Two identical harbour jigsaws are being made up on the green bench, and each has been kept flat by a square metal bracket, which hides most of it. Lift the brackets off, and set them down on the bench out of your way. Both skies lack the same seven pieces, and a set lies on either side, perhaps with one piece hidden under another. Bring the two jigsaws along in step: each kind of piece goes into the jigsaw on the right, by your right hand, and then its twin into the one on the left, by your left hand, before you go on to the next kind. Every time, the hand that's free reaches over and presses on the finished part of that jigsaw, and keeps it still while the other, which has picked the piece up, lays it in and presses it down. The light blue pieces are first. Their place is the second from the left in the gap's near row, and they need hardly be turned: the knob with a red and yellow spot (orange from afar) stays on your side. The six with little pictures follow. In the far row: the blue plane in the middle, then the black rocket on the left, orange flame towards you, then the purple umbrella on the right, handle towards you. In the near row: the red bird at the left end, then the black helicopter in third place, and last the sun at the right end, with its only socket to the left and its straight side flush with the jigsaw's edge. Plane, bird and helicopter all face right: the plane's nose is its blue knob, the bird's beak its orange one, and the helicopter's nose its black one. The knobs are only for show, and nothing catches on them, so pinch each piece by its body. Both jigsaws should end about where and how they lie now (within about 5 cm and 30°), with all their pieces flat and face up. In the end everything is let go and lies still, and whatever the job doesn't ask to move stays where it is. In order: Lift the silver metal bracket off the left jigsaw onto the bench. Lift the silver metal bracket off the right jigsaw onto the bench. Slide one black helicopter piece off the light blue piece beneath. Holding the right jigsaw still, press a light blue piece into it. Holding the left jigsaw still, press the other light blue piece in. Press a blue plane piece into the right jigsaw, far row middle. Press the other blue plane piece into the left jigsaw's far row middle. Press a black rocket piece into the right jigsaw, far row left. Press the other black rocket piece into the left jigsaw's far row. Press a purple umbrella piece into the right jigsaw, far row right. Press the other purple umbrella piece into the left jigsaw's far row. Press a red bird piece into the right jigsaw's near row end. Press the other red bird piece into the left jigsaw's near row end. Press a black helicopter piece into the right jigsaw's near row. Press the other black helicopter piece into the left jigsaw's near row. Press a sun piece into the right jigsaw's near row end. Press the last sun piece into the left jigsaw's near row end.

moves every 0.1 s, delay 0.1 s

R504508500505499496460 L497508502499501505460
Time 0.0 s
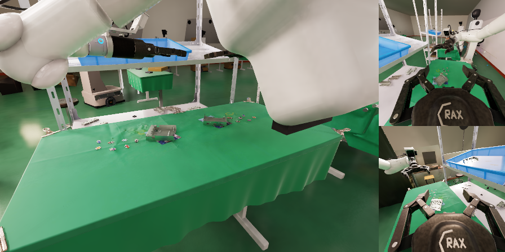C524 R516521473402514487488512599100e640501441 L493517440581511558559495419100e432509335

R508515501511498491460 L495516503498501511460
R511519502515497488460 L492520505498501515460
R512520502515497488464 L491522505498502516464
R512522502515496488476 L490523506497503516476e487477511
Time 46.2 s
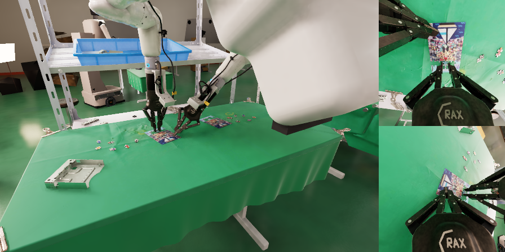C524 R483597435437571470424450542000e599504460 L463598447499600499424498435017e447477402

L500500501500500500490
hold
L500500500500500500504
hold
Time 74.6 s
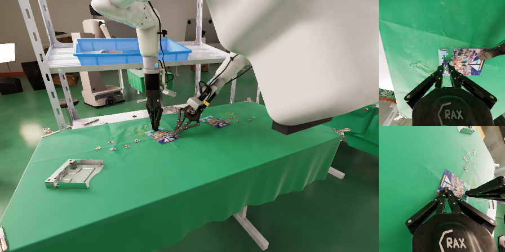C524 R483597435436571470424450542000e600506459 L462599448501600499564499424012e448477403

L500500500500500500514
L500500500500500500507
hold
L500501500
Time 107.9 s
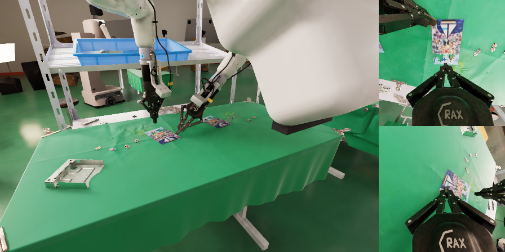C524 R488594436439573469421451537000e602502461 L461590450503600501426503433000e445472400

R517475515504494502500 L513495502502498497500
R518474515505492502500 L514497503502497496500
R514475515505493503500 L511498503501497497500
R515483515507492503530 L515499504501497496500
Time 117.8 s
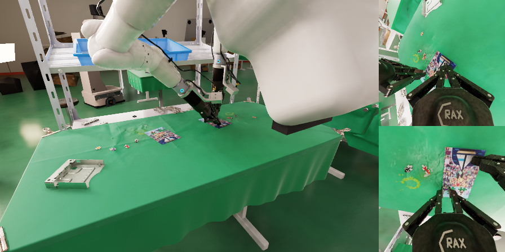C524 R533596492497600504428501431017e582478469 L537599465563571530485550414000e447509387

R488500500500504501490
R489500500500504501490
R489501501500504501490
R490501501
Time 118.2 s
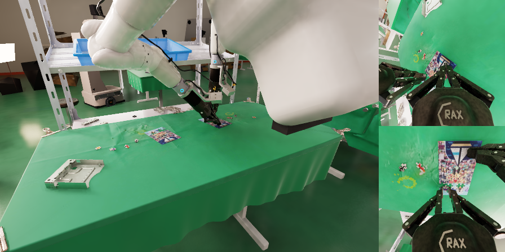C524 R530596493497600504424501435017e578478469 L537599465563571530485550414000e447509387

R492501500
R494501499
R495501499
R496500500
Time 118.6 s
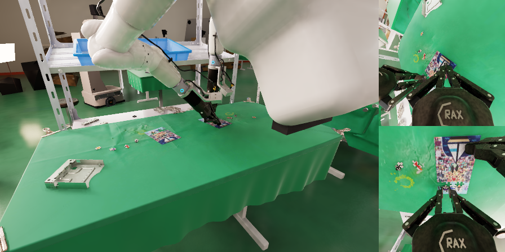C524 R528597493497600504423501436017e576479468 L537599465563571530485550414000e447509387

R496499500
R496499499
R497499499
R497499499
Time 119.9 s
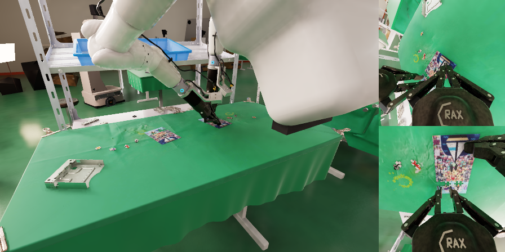C524 R527597493497600504423500436023e576479468 L537599465563571530485550414000e447509387

hold
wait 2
R500500500500500500477
R500501500500500500477
R500502500500500500487
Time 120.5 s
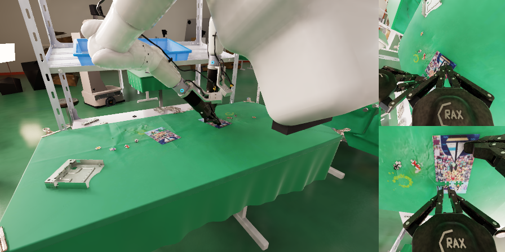C524 R527597493497600504423500436007e576479468 L537599465563571530485550414000e447509387

R500503500
R501504500 L500501499
R501504500 L500502499
R500503500
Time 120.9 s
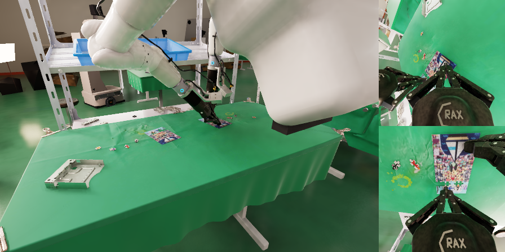C524 R527598493496600504423500436000e576479468 L537599465563571530485549414000e447509387

R500502501
R500501501 L500501500
R500500501
hold
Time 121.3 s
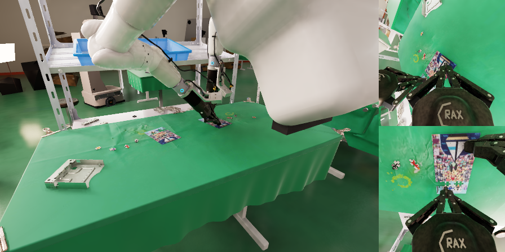C524 R527598493497600504423500436000e575479468 L537599465563571530485549414000e446508387

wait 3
R501493501 L500493499
R501485501 L500486499
R496483495499502501500 L489479496500500501500
R491487488498504503500 L480473495499499502500
R491490486498504503500 L476475494499498502500
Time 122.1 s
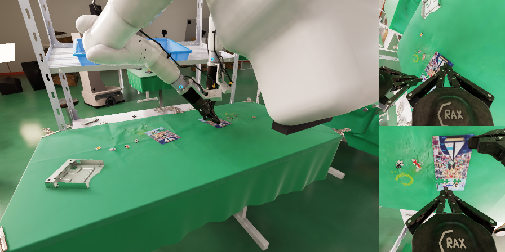C524 R526593492496600504422499438000e576477468 L534595461562573528484547413000e444505386

R493490487498504503500 L476475495499499502500
R491489487497505503500 L474476492498499502500
R491490487497505503500 L476474493498499501500
R490491485497506504500 L475478492497498501530
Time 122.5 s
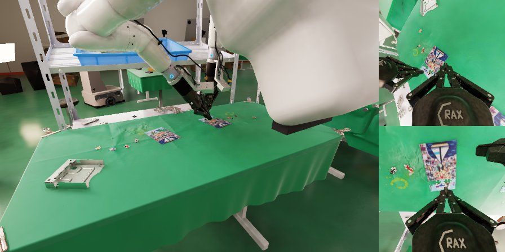C524 R522589487491600501418493443000e578475469 L523588456558577525483542411000e437496383

R489493483497506505500 L474482491497498502530
R488496483496507505500 L473489490497498503524
R488499482495508505500e511499501 L472495489496498503507
R488501481495509506500e512502501 L472499488496498504500
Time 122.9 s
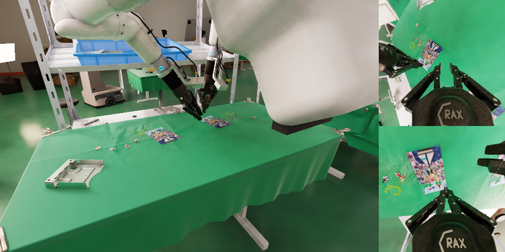C524 R517587481485599497413485452000e582475469 L511585450554581521484535408029e433490380

R488502483495509506500 L472499489496498504500
R488503482494509505500 L473499489497498504500
R488503481494509505500 L473499489497497504500
R487503481494508506500 L472500488497497504500
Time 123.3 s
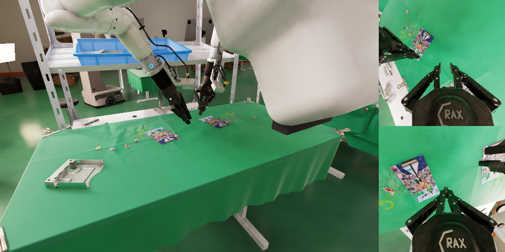C524 R512588474476597493409475465000e586477470 L498587444548586517484527405029e430486378

R488503482494508506500 L471500489497497505500
R488503482493509505500 L471500489497497505500
R488502481493509505500 L473499490498498505500e496498492
R488502481493508505500 L473500489498498505500e496499491
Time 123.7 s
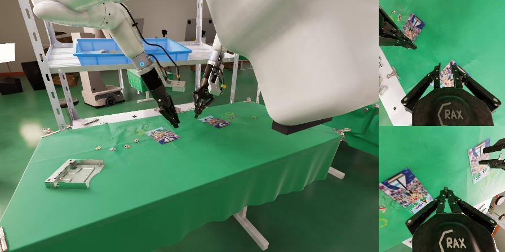C524 R507589467467594488408466479000e591481469 L485588437540591513486520403029e428483374

R488503482493508505500 L474501489498498504500
R488503482493509504500 L473502488497497504500
R488503481493508504500 L471501490498497505500
R487502482493507505500 L472501490498497505500
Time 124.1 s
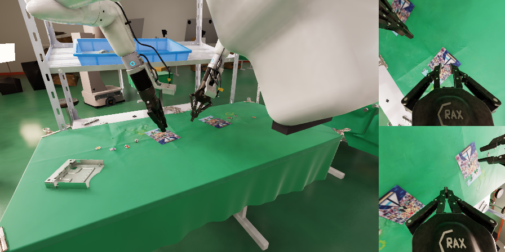C524 R502590460460590484409458494000e594486468 L472590430532594509489514402029e426482371

R488503482492508504500 L473501489498497505500
R488502482492508504500 L473501489498497505500
R487502481492508504500 L473501490498498505500
R488502481491508504500 L472502490498498505500
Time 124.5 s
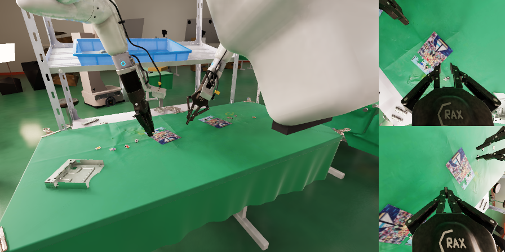C524 R496591453452585479412453509000e597491466 L460592423524597506492508401029e425479368

R488503481491507504500 L472502490499497506500
R488503483491508504500 L472502490499497506500
R488503483491508504500 L473502490498498505500
R488502482491507504500 L473502490498497505500
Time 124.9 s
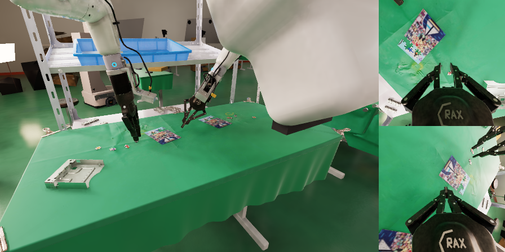C524 R491593446445580475417450524000e599497464 L447594417515599502496503400029e424478365

R488502482491507503500 L474502490499497506500
R493502490495505501500 L485500496500499503500
R493502490496503501500 L488500498500500502500
R492502489496502502500 L487501498501499503500
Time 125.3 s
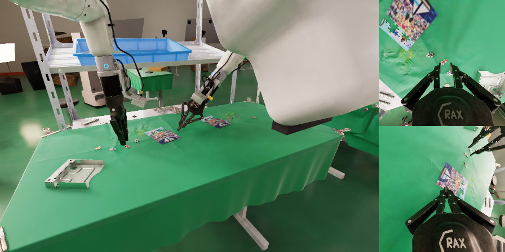C524 R487594441440575472421450535000e601501462 L437595412507600499499499400029e423477363

R493503488496502502500 L487501497501499503500
R495502493497502501500 L493500501
R496501494 L495501503501500501500
R496501495498501500500 L495502503
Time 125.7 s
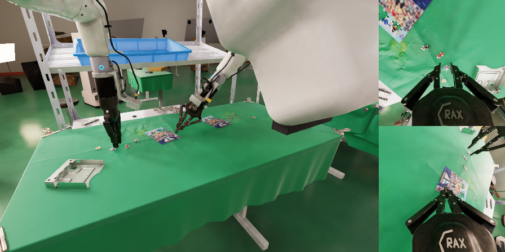C524 R485595438438573471423450539000e600504460 L431596408503600498501498400029e423477361

R497502495 L497502503
R498502495499501500500 L498502503501499500500
R498501496499501501500e502506496 L499502503e500496500
R499502495 L499502504
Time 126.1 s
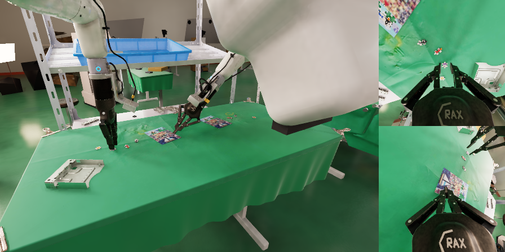C524 R484595436437572470424450541000e600505460 L428597407502600497502497400029e423477361

R499503496499501500500 L499500506
R499501497 L501499507
R499500497 L504499507
L506499507
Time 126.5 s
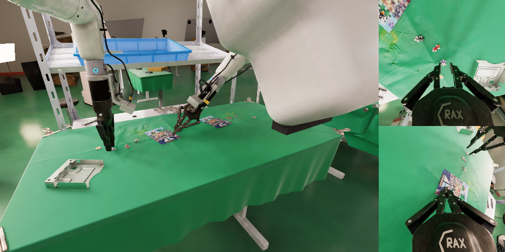C524 R483596435437571470424450542000e600506459 L425598406501600497502497400029e423477360

L506499507
L506499507
L506499508
L504499505
L503499504
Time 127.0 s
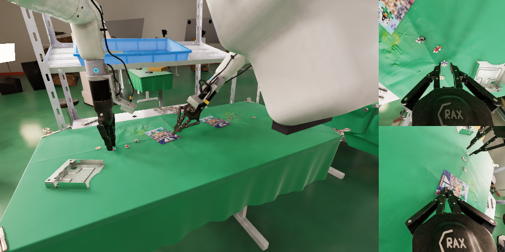C524 R483596435437571470424450542000e600506459 L426598407502600498502498400029e423477360

L502499503
L501499502
L500500502
hold
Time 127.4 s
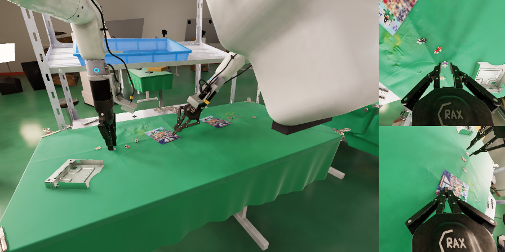C524 R483596435437571470424450542000e600506459 L427598407502600498501498400029e423477360

hold
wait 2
L499503500
L499505500500499501500
L499506499
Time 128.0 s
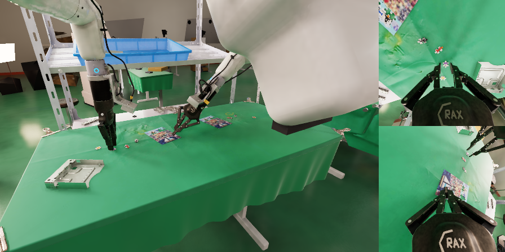C524 R483596435437571470424450542000e600506459 L427598408502600499502499400029e423477360

L499505498
L499504497499500500492
L499503498499500500492
L499502498499500500488
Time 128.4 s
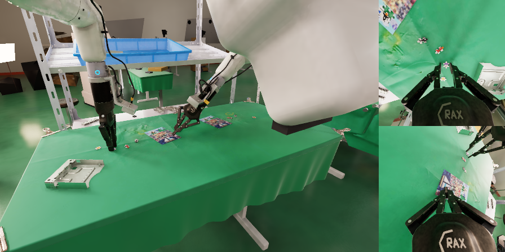C524 R483596435437571470424450542000e600506459 L427600408502600499503499400026e423477360

L500501498500501500492
L500501497500500500495
L499501497
L498501497
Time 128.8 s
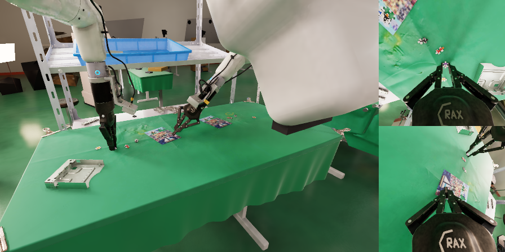C524 R483596435437571470424450542000e600507459 L427600408502600499502499400017e423477361

L499501498
L499501498
L499501498
L499501498
L499501498
L499501498
L499501498
L499501498
L499501498
L499501498
R500502500 L502493502499498500493
R500503500 L506485506499495501493
R500503501 L513481517500489500494
R500502502 L518482523501485500504
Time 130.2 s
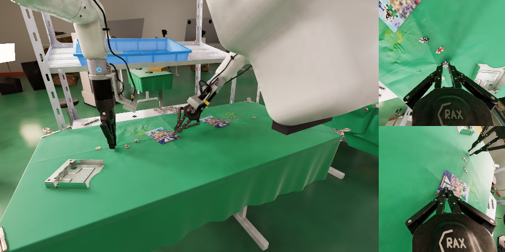C524 R483597434437572470424450542000e600507458 L428597409501600497510497401017e423476363

R499502501 L517488523501483500500
R499502501 L516493521501484500500
R499501502 L514497517501483500500
R500502502 L513498517501483500500
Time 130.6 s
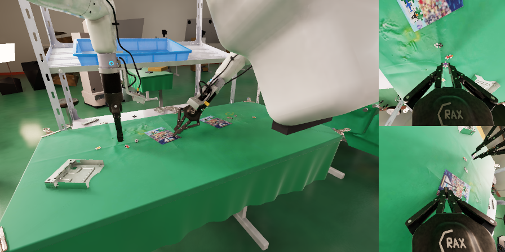C524 R483597434437571470424450542000e600507458 L434594415502600498536497407017e425475369

R500501502 L512499516501483500500
R500501502 L513499516501482500500
R500501502 L513500516501482500500
R500501502 L513500517501483500500e506495514
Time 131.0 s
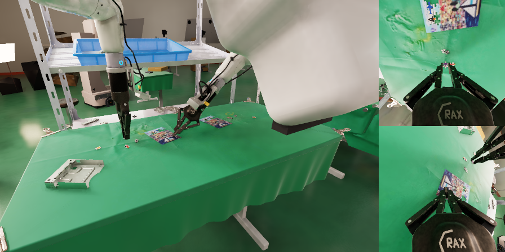C524 R483597434437571470424450542000e600508458 L438594420502600499560498420017e427475374

R501501501 L512500516501483500500e506495514
L513498516501483500500
L513499516501483500500
L512500516501483500500
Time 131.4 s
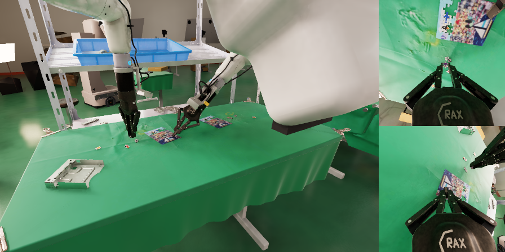C524 R483597434437571470424450542000e600508458 L443594425502600499580498440017e429474379

L512500515501483500500
L513500515501482500500
L513500515501482500500
L513501515501483500500
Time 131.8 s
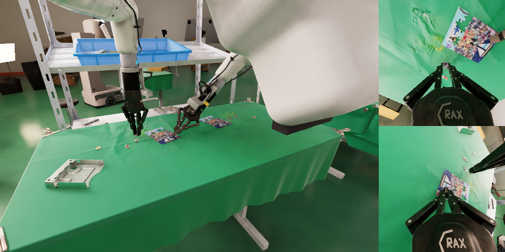C524 R483597435436571470424450542000e600508458 L447595430501600500593499464017e432474384

L513501515501483500500
L513500515501483500500
L513500515501483500500
L513500515501483500500
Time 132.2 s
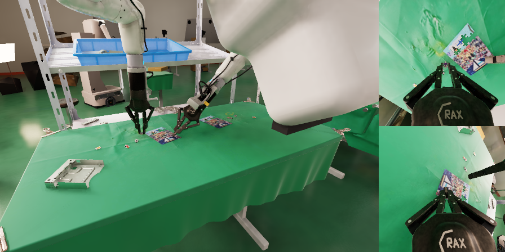C524 R483597435436571470424450542000e600508458 L451596434500600501600500491017e435475389

L514500515501482499500
L514500515501482499500
L514500514501482499500
L515500514501483500500
